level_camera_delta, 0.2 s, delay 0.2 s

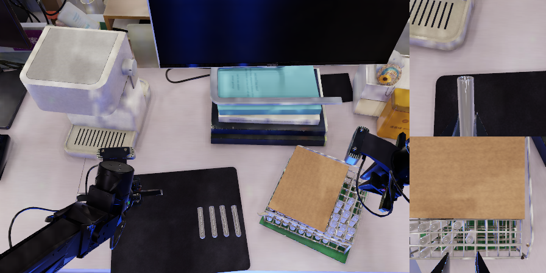R 285 705 346, -40 90 17, 44 3 90, 19. L -199 780 387, -2 72 69, 100 0 3, 10. Camera 866, -3 84 55, 100 4 0

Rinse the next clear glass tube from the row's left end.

R500500500500500500499 L468480532520505498495
